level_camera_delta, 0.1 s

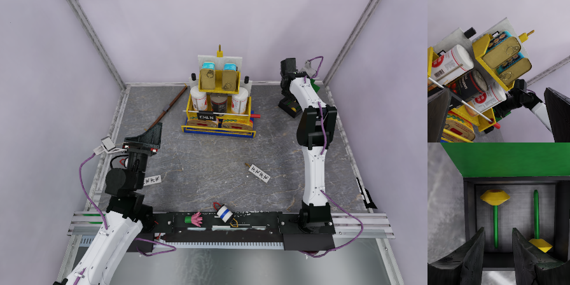R 368 790 693, 54 72 44, 63 0 -78, 21. L -214 556 365, 10 -29 95, 45 -84 -31, 84. Camera 857, -3 87 49, 100 3 0

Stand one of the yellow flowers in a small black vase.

R497539504497497503501 L500500500500500500501
